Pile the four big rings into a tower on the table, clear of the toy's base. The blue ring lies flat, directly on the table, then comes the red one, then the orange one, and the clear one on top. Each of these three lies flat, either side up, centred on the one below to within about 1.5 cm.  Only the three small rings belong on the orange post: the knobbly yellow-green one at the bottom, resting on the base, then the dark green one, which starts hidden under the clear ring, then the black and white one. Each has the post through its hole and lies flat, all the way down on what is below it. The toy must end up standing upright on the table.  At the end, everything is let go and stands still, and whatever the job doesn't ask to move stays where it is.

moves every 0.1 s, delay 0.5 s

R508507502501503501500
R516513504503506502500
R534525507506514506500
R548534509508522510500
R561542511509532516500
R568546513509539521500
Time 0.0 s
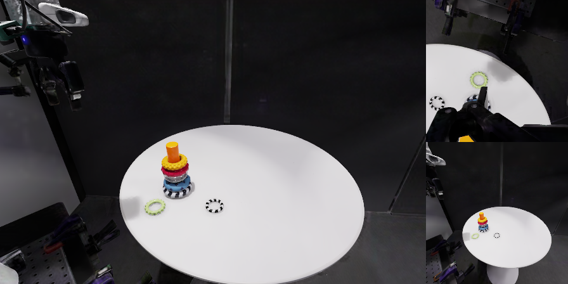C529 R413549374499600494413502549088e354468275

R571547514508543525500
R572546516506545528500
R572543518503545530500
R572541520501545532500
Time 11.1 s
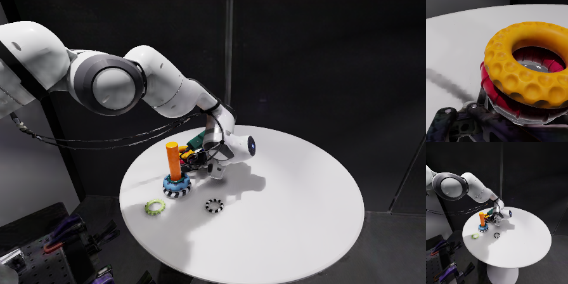C529 R466637449426549546552499585088e443527361

hold
hold
R507497494
R515494489
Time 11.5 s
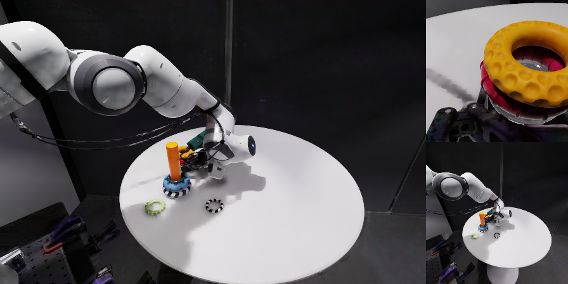C529 R466637449426549545552500585088e443527361

R531488479
R544482470500502500500
R553472456500503500500
R556463447500504501500
R546455437500505501500
R536450432500505500500
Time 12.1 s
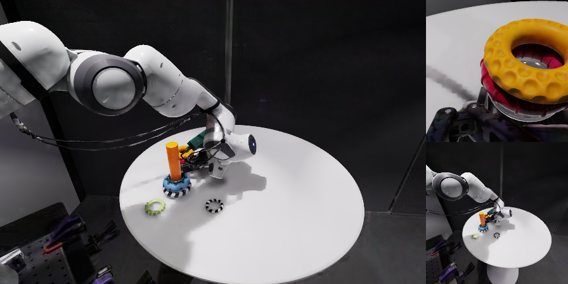C529 R469637448426551544551500586088e444527359

R511450429500505500492
R489451426501505500492
R462459432501504500492
R444467438501504499500
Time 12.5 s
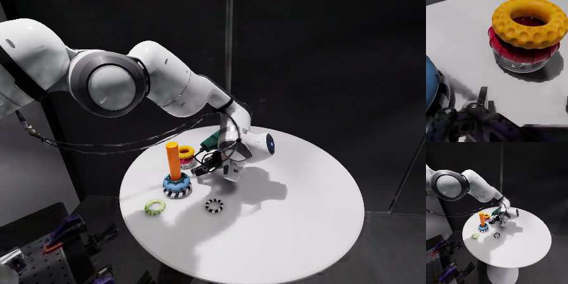C529 R486631434430554546555500583088e448523354

R432481456501504499500
R427492471501503499500
R436500487502503499500
R448504501503503499500
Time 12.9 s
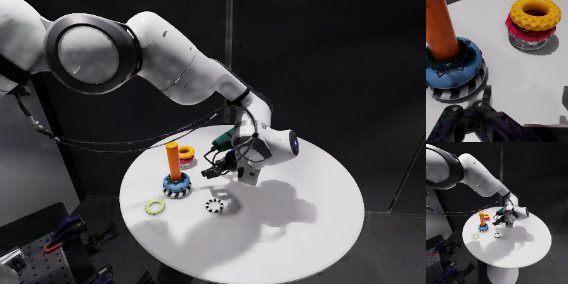C529 R492621414433556549560502580080e448510346

R467501505504503499500
R482496504504503499500
R492492502505503499500
R496489501505503500500
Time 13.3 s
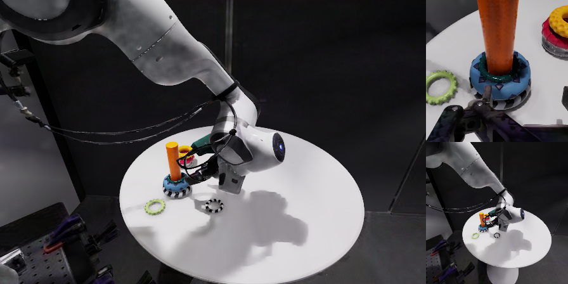C529 R476619404435558549562503579080e442494343

R497488501505503500500
R496488501505503500500
R497489500505502500500
R497492498503502500500
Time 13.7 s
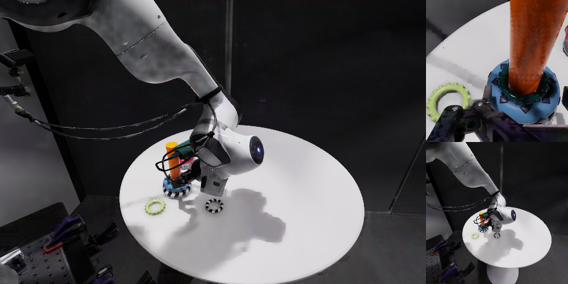C529 R469622405435559548562504579080e438491345

R499495498
R499498499
hold
R501502501
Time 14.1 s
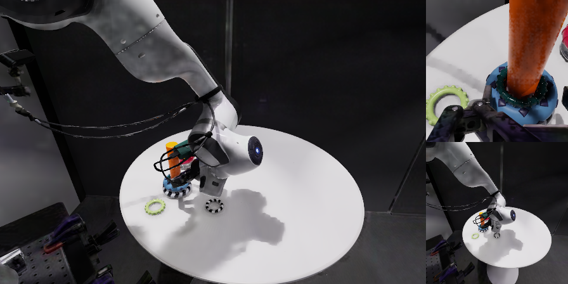C529 R468620405436558551563501577080e438490344

R501502501
R501502501
R501502501
R501502501
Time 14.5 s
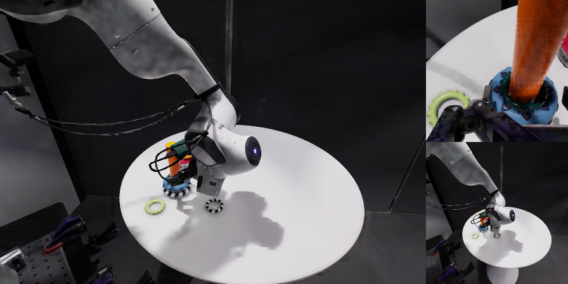C529 R467619405437557552564500577080e437488343

R501502501
R501502501
R501502501
R498506504
R495510508
R492513510
R490515512
R490515511
R490514510
R493510507
R496507505
R498505503
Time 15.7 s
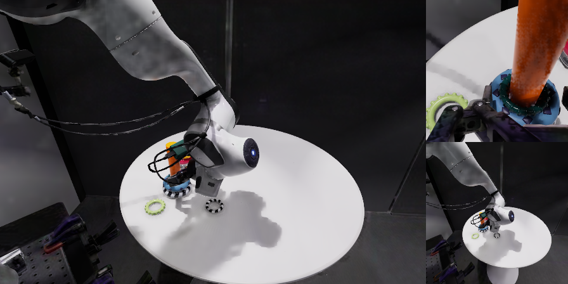C529 R466621407437556553564500577080e437489344

R499504502
R499504502
R499504502
R498503502499499499469
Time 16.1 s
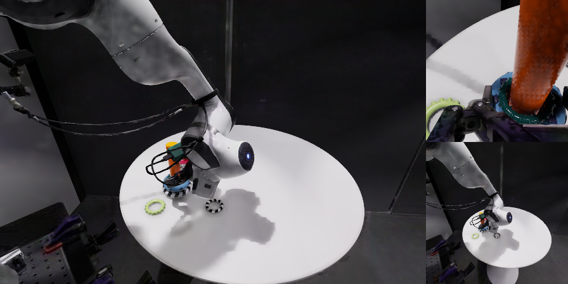C529 R464623409436556553564501577080e438490345

R498503502499499499469
R499502501500499499470
R499504498499499500486
R499504497499499500486
R499504497499500500486
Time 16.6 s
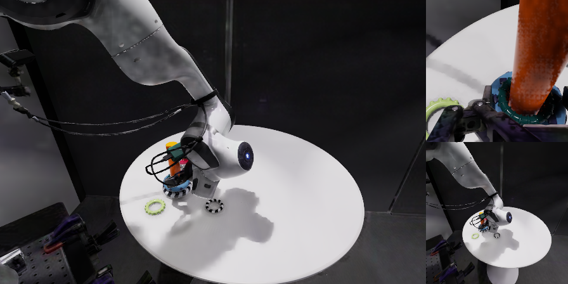C529 R464623409437557553564500577079e437490345

R497498494
R496493491
R496482491
R496471491
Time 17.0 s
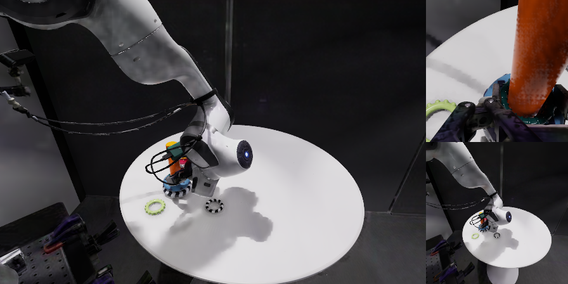C529 R463623410437557553564500577063e437490345

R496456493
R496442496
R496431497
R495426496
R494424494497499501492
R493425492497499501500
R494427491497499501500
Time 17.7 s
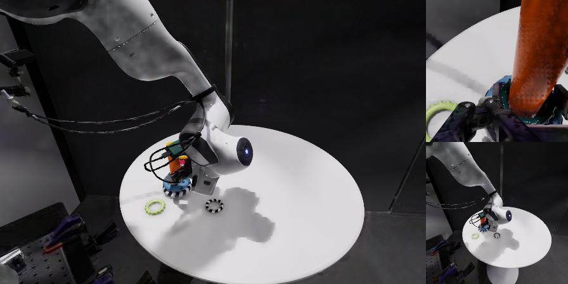C529 R464618410438557554564498577063e434486344

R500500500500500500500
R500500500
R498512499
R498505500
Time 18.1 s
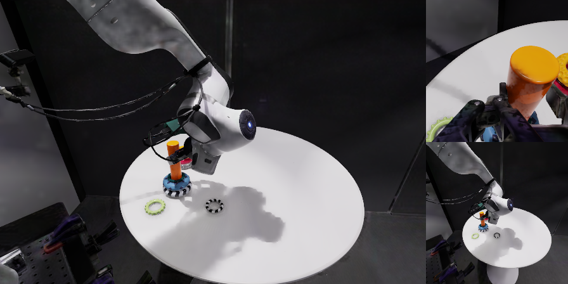C529 R465596412438557554564497577049e428478339

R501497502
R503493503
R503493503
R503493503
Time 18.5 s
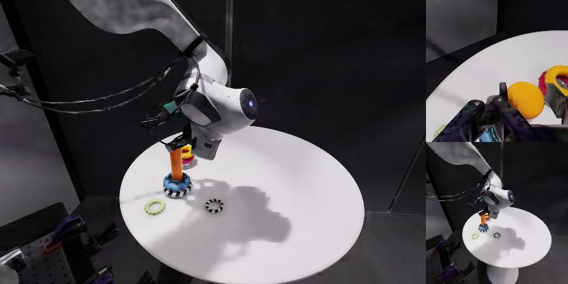C529 R465595411438557553564498577049e425475338

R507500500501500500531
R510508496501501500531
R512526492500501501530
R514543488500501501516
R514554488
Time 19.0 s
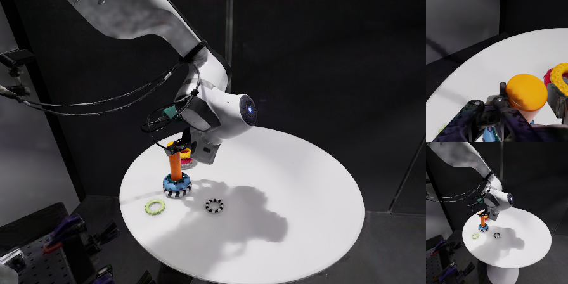C529 R464596411437557553564498577049e426476338

R514559489500501502500
R512551493
R510540496
R508523499
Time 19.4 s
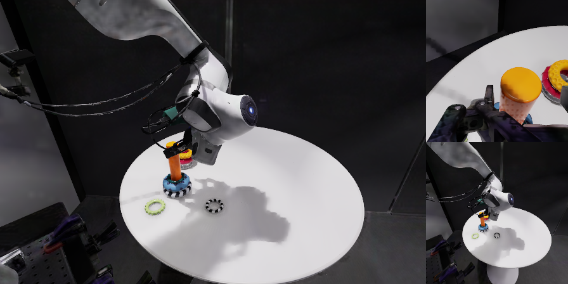C529 R466599410438558553564498577080e428478339

R507510501
R505502501
R504498501
R503499500
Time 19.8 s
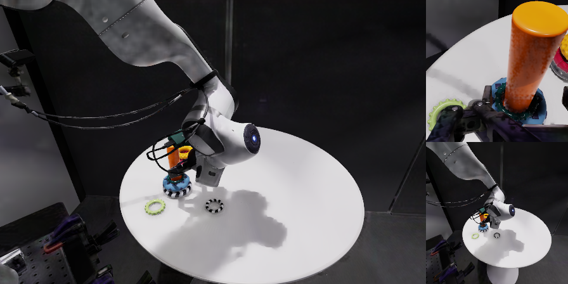C529 R468615406438558553565499576080e434485342

R502499500
R502500499
hold
hold
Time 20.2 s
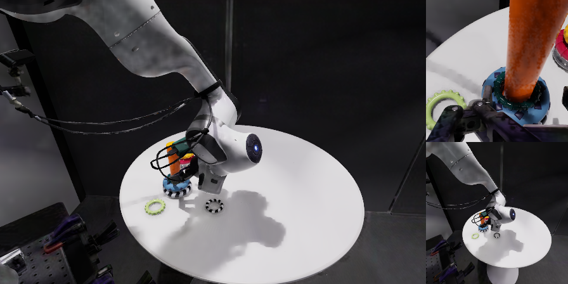C529 R469618406438558553564499576080e437488343

hold
hold
hold
hold
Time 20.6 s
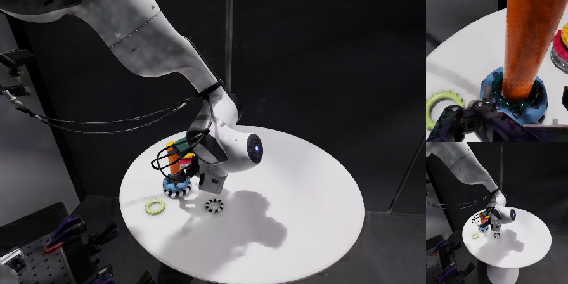C529 R470617406438557554565499576080e437488343

hold
hold
hold
hold
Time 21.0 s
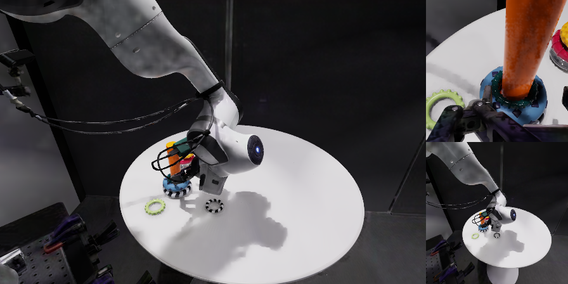C529 R470618406438557554565499576080e437488342

R495504500
R490510500
R485514504
R482517507
R482516509
R483515509
R488510506
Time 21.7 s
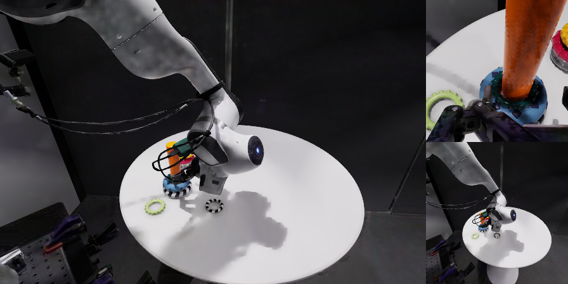C529 R470618406438557554565499576080e438489343

R491506502
R494503500
R496502499
R496502499
